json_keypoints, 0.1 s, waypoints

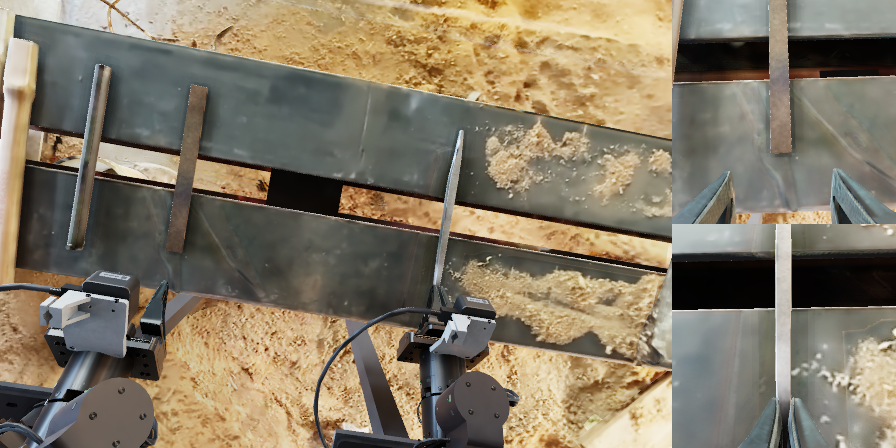R 268 -246 36, 74 2 -67, 1 -100 -2, 7. L 239 124 127, 64 1 -77, -1 -100 -2, 49. Camera 385 -50 637, -7 -7 -100, 17 -98 5
{"right": {"points": [179.7, -248.5, 116.8, 268.3, -232.5, 36.3, 268.5, -259.4, 35.6]}, "left": {"points": [162.4, 122.7, 219.9, 238.7, 89.1, 126.9, 239.0, 158.3, 128.0]}}

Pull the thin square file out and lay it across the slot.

{"right": {"points": [177.6, -248.9, 104.0, 265.7, -238.9, 22.5, 265.6, -260.1, 22.5]}, "left": {"points": [162.0, 123.6, 220.1, 238.2, 89.6, 127.0, 238.5, 159.3, 127.9]}}
